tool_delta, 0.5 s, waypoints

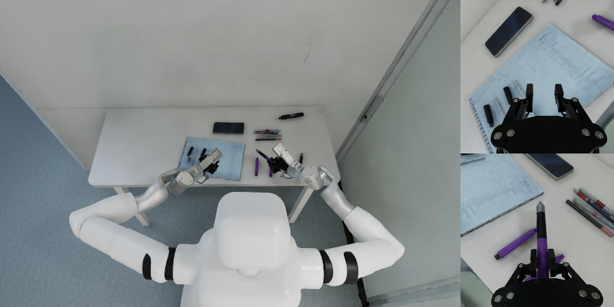R 199 1093 659, -50 57 66, 69 -19 69, 14. L -62 1058 643, 45 52 72, 66 35 -66, 27. Camera 1179, 1 84 54, 100 -1 0

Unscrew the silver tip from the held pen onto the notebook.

R540475516540516455486 L515522502486512534501
